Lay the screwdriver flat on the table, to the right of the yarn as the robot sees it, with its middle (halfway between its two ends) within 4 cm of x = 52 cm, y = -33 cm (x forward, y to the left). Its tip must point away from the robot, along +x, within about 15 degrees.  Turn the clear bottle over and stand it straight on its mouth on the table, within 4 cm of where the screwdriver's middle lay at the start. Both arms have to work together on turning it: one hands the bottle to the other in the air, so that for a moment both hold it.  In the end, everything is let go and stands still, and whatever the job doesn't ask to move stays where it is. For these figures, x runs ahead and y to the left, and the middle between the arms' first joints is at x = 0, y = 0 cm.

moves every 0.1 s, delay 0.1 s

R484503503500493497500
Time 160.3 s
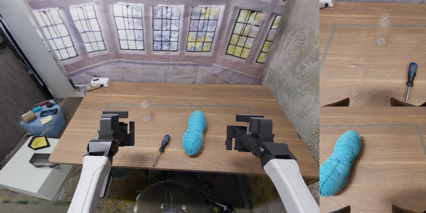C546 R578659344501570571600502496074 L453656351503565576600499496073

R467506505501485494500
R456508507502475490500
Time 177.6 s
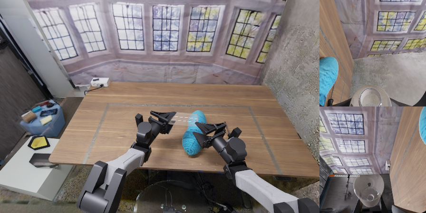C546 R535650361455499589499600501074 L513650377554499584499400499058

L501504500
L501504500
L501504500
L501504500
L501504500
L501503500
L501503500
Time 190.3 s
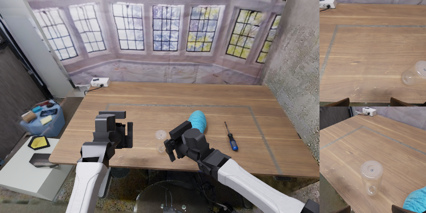C546 R508664345447551568579501561074 L453649345504565576600499496073

hold
hold
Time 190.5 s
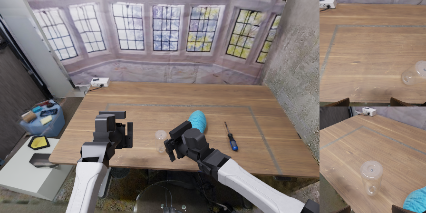C546 R508664345447551568579501561074 L453649345504565576600499496073

hold
hold
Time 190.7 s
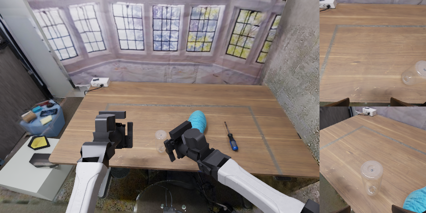C546 R508664345447551568579501561074 L453649345504565576600499496073

hold
hold
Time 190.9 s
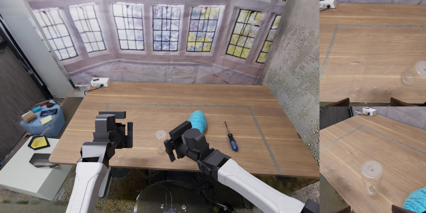C546 R508664345447551568579501561074 L453649345504565576600499496073

done
